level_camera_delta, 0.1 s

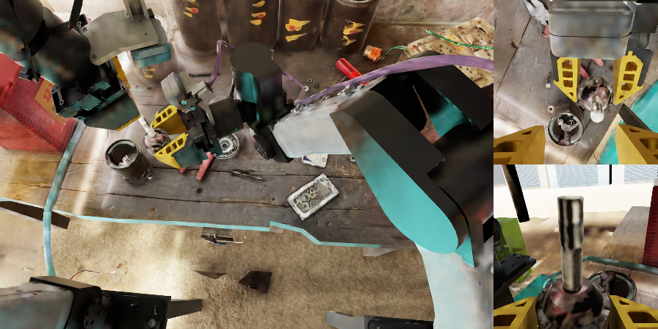R -157 411 220, -93 3 -37, -36 10 93, 40. L -171 317 234, 26 96 14, 42 2 -91, 40. Camera 547, -4 92 40, 100 5 0

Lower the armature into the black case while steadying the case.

R495495502507501505460 L504498490497502498501
